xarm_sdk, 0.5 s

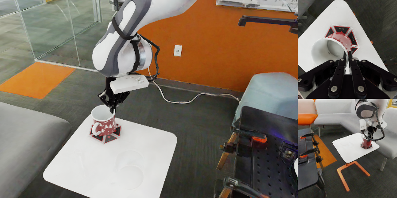R 661 -86 105, 8 14 -99, -49 -86 -16, 7. Camera 312 412 632, 29 -73 -61, -91 -40 5
arm.set_servo_cartesian([660.8, -86.1, 105.1, -170.9, 0.2, -29.7])
arm.set_gripper_position(70)

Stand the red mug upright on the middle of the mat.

arm.set_servo_cartesian([659.8, -85.5, 97.5, -170.9, 0.2, -29.9])
arm.set_gripper_position(0)
